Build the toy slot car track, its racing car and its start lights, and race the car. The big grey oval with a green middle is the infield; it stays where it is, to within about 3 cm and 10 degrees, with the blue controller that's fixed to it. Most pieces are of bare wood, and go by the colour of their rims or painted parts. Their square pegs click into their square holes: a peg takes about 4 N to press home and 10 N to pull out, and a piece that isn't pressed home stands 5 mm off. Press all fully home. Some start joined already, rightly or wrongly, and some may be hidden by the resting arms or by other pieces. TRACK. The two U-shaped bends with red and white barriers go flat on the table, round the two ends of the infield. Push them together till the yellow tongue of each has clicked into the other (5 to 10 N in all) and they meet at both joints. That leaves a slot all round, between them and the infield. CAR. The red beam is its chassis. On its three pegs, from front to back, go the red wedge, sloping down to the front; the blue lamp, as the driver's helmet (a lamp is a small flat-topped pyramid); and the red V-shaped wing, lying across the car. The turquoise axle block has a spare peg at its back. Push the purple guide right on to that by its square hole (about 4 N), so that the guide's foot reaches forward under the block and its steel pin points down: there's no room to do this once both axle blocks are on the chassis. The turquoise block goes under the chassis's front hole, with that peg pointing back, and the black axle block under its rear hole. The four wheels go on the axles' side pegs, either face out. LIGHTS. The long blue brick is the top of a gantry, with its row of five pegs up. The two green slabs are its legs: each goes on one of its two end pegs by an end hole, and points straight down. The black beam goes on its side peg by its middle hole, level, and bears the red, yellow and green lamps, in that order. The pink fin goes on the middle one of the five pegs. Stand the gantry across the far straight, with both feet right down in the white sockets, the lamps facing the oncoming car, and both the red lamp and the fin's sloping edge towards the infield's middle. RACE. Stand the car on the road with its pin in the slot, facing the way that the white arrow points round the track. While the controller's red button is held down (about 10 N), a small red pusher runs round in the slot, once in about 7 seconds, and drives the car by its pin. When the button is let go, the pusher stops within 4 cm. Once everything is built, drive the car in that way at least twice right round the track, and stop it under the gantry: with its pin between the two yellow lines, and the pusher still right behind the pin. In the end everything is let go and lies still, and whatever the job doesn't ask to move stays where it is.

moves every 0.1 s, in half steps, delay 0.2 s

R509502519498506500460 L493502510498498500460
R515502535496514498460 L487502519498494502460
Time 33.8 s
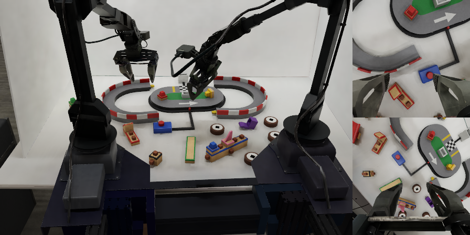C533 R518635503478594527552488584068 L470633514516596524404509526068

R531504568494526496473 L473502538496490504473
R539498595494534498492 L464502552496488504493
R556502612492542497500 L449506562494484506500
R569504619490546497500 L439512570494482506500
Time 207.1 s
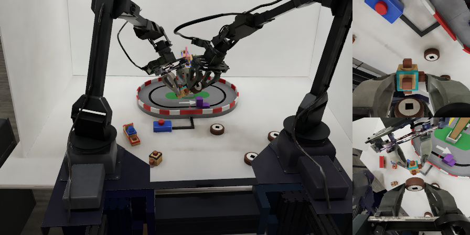C533 R515629500454588509574532560050 L507640508540579455435490425042

R494508502500498498490
R488514505500498496490
R481514509502496496490
R475508514506496498490
R477504514506496498490
R479502514
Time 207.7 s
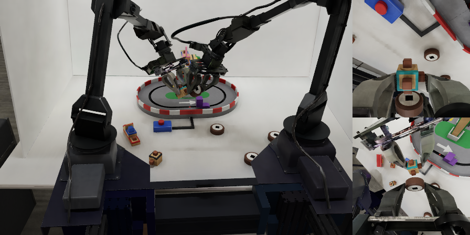C533 R514633501457590509574529561050 L507640508540579455435490425042

R483496513
R487494509
R489490507
R489490507
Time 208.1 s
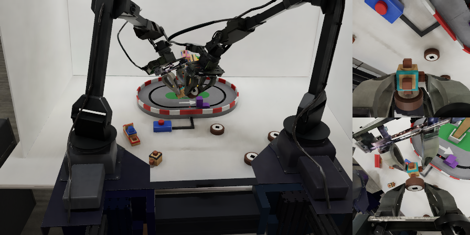C533 R513635502458590509574528561050 L507640508540579455435490425042

R490490505
R492490505
R494492504
R496494504
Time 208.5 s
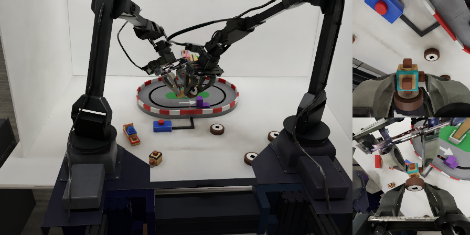C533 R512634502458590509573528562050 L507640508540579455435490425042

R498496502
hold
hold
hold
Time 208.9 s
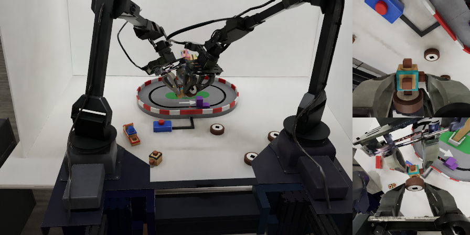C533 R512634503457590510573528562050 L507640508540579455435490425042

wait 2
R500498502498504504490
R500498504496506506490
R502498504496504506490
R506498504
R504500502
R504504500
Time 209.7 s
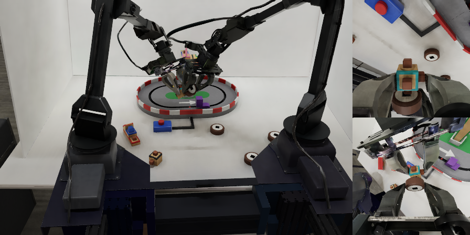C533 R511633503455589509573532560050 L507640508540579455435490425042

R504504500
R504504500
R504504500
R504504502
R504504500
R504502502
R504504500
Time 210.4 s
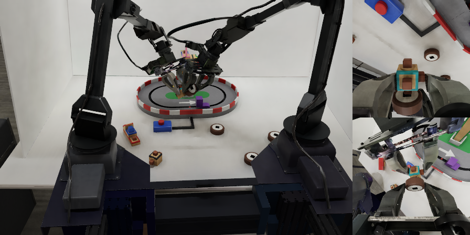C533 R511633503454589509573532560050 L507640508540579455435490425042

hold
R502504498
hold
R500504498
R500504498
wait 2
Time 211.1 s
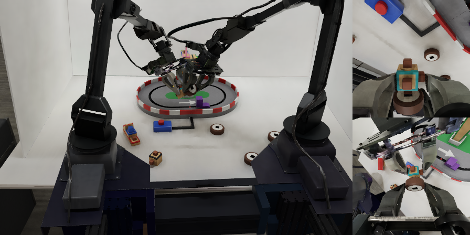C533 R511633503454589509574532560050 L507640508540579455435490425042

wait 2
R498502498
R498506498
R496506498
R496506500
R496502502
R500502504
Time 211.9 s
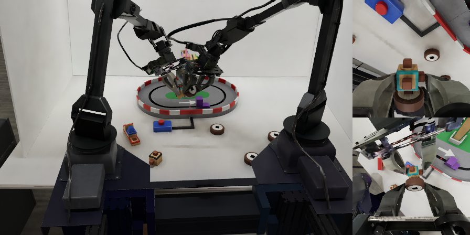C533 R511634503455589509574532559050 L506640508540580455435490425042

R503500508
R504500506
R502498506
R494496498
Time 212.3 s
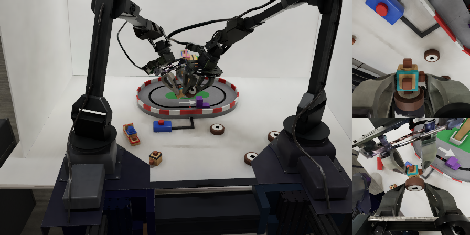C533 R511635504455589509574532560050 L506640508540580455435490425042

R491496491
R489496491
R488496493
R492494495
